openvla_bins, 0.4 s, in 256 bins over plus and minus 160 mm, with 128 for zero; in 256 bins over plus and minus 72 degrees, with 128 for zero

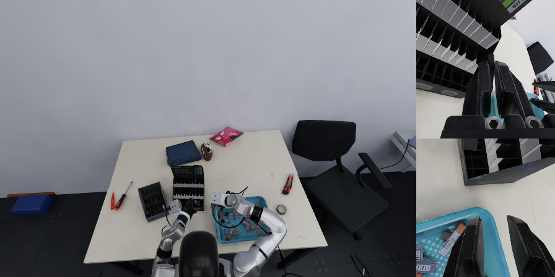R 47 311 964, -46 24 85, 14 -93 34, 27. L -85 312 958, 28 -48 83, 71 -48 -52, 5. Camera 1077, -3 -66 -75

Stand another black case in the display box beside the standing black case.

159 136 138 183 130 93 86 50 141 125 123 88 134 0
